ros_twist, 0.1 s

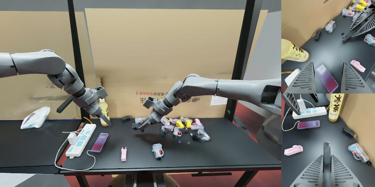R 290 23 84, 16 55 -82, 96 -28 0, 22. L 270 223 143, 28 -29 -92, -72 -69 0, 92. Base. Camera -243 26 589, 89 0 -46, 1 -100 1

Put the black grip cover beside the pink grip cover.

right_twist: {linear: {x: -0.125, y: 0.082, z: 0.002}, angular: {x: 0.00, y: -0.04, z: 0.12}}
right_gripper: {position: 0.000}
left_twist: {linear: {x: 0.000, y: 0.000, z: 0.000}, angular: {x: 0.00, y: 0.00, z: 0.00}}
left_gripper: {position: 0.092}
cmd_vel: {linear: {x: 0.000, y: 0.000}, angular: {z: 0.00}}
